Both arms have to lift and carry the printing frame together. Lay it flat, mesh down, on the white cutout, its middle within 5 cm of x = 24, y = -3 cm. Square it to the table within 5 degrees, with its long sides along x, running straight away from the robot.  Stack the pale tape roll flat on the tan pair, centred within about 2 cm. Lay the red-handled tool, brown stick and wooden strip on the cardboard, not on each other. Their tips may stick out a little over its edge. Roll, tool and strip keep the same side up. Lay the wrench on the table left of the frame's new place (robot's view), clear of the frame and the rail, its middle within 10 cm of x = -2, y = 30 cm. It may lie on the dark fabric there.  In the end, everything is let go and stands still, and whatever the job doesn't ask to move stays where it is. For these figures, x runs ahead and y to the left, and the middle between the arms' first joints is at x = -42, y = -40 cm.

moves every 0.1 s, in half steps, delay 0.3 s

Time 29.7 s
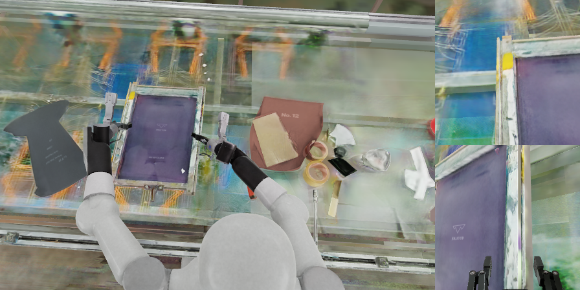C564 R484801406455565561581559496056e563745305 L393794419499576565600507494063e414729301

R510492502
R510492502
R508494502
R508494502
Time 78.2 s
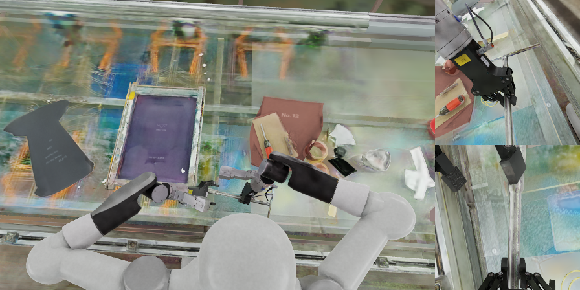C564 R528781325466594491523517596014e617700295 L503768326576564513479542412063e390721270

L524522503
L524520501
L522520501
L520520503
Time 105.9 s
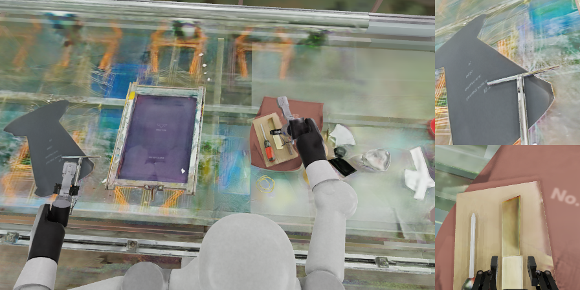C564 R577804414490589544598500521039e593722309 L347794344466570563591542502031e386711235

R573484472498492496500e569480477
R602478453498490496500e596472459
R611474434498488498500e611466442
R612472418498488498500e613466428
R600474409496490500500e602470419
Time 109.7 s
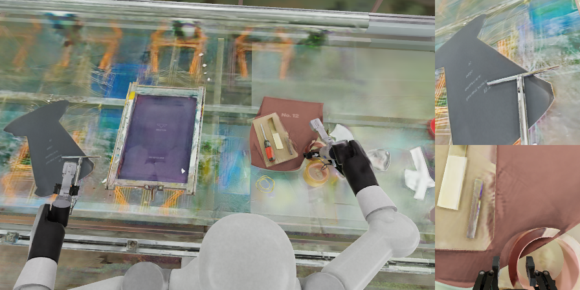C564 R612804386485590540593500537035e628715286 L347794344466570563591542502031e386711235

hold
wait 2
R500502500498500500465
R500502500498500500465
R500500498500500500477
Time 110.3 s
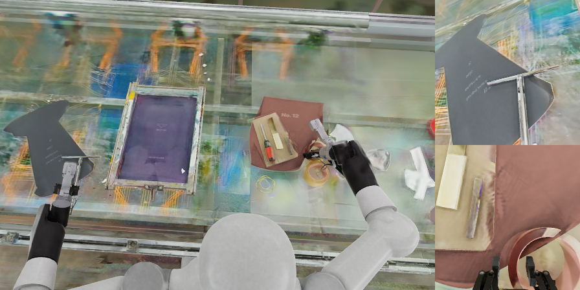C564 R612804386484590540593500537035e628716286 L347794344466570563591542502031e386711235

R500500498500500500487
R500500500500500500487
R500500500500500500487
hold
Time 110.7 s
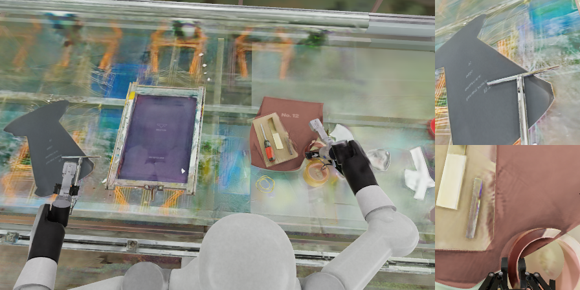C564 R612804386484591540593500537013e627716286 L347794344466570563591542502031e386711235

hold
R500488500
R500476500
R500466504
R500464504
R500464504
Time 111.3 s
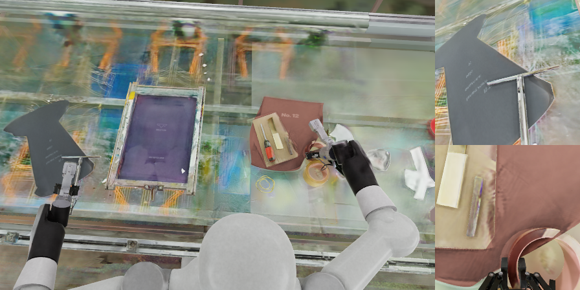C564 R612804385485591539593500537013e628715286 L347794344466570563591542502031e386711235

R500466506
R498466506
R498464504
R498462504
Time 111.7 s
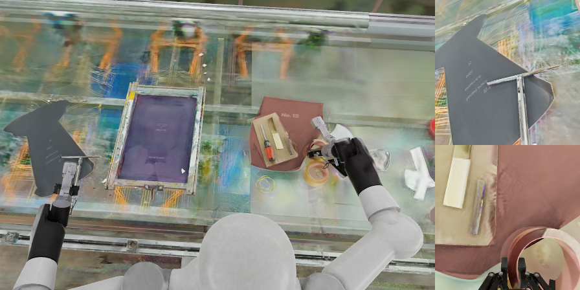C564 R612798385485591539593500537013e629713284 L347794344466570563591542502031e386711235

R500462506
R498462506
R498466506
R498478504
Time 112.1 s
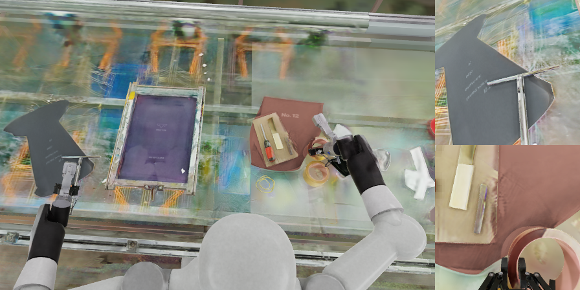C564 R612792385485591539593500537013e629711284 L347794344466570563591542502031e386711235

R500488504
R500494504
R500494504
R500494504
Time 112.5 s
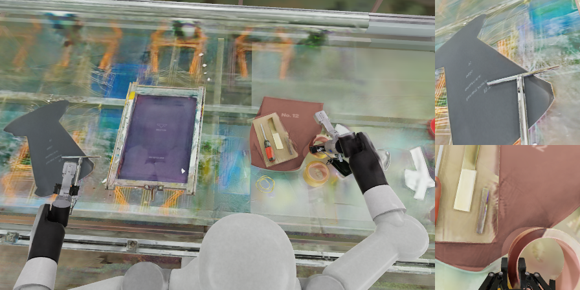C564 R612788385485591539593500537013e630709283 L347794344466570563591542502031e386711235

R498494504
R498496502
hold
hold
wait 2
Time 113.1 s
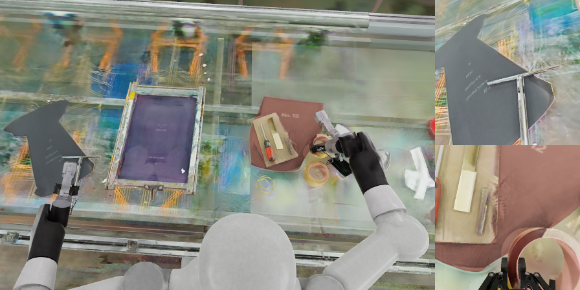C564 R612788385485591539593500537013e630709282 L347794344466570563591542502031e386711235

R502500494500498500490e504498494
R503498472500492500490e515498477
R505500444498486498490e530496454
R504500420498482498490e539498434
R497500404498478500490e542500420
R491498400500478502490e538502414
R485498407500480502490e530504418
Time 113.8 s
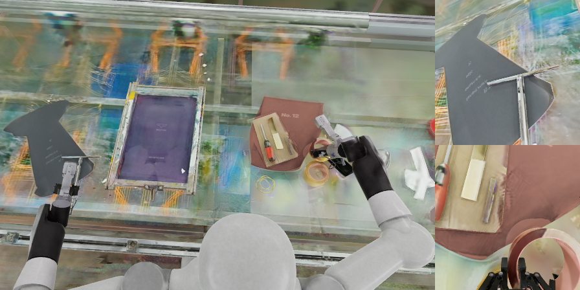C564 R612787378482591538590499544013e633709277 L347794344466570563591542502031e386711235

R482498423500482502490e521506433
R488498451500490502490e512504457
R495500478e505502480
R500502494
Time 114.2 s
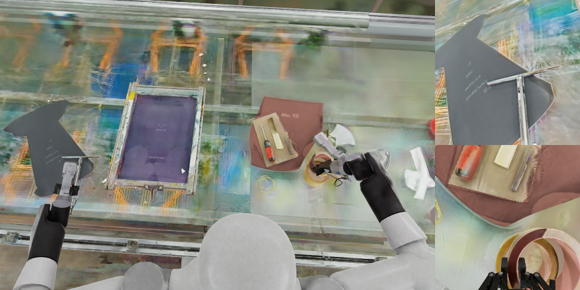C564 R609787359476591534582500557013e640709262 L347794344466570563591542502031e386711235

hold
hold
hold
hold
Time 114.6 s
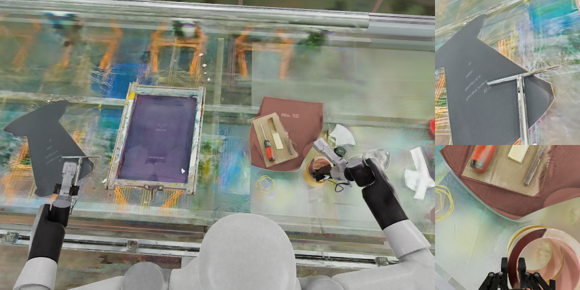C564 R608786355475591534580500559013e641710257 L347794344466570563591542502031e386711235

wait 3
R500504500
R500506500
R500508500
R498510500
R500510500
R500510500
R500510500
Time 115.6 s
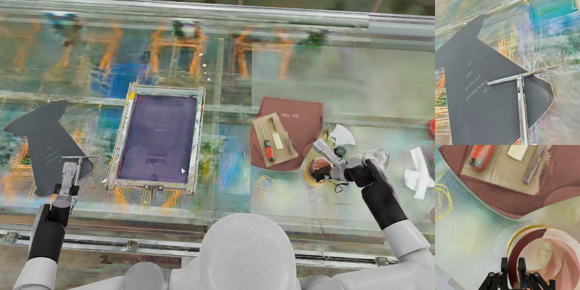C564 R608788355475591534580500559013e641710257 L347794344466570563591542502031e386711235

R498512498
R498512498
R498510500
R498508500
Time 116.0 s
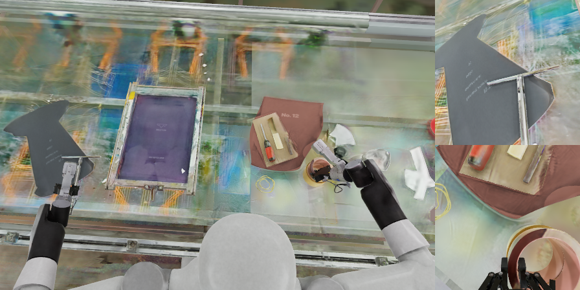C564 R608789355475591534580500559013e641710258 L347794344466570563591542502031e386711235

R500506500
R500504498
hold
hold
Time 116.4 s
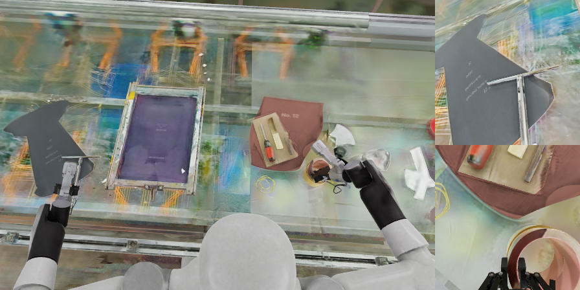C564 R608791355475591534580500559013e641710258 L347794344466570563591542502031e386711235

R500502500500498500516
R500502500500498500516
R500500500500500500514
hold
hold
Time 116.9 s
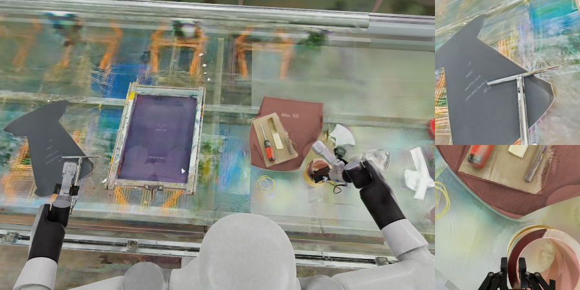C564 R608791355475591534580500560020e641710258 L347794344466570563591542502031e386711235

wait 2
R500488500
R500476500
R500468502
R500466502
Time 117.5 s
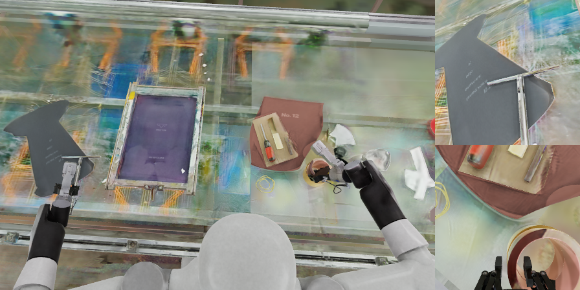C564 R608791355475591534580500560028e641710258 L347794344466570563591542502031e386711235

R500472502
R500472504
R500470502
R500466504
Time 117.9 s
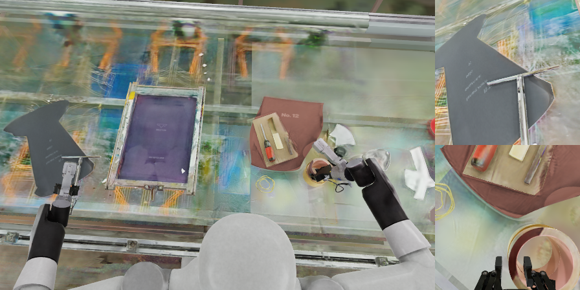C564 R608786355475591533580500560028e642709257 L347794344466570563591542502031e386711235

R500466504
R500472504
R500484502
R500494500
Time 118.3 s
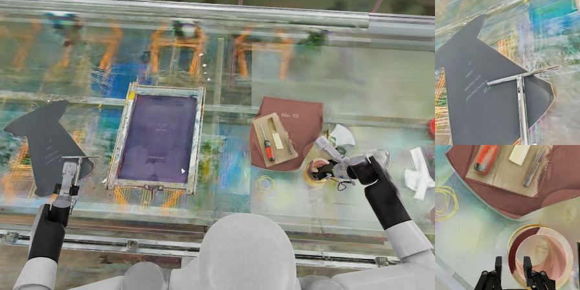C564 R608780355475591533580500560028e642709257 L347794344466570563591542502031e386711235

hold
hold
hold
hold
